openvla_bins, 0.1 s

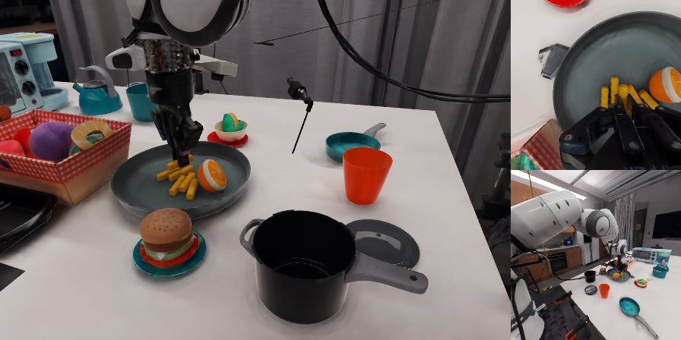R -139 -21 624, 1 86 51, 70 36 -62, 12. Camera 339, -2 -87 -50

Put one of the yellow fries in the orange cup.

142 119 119 128 124 126 1
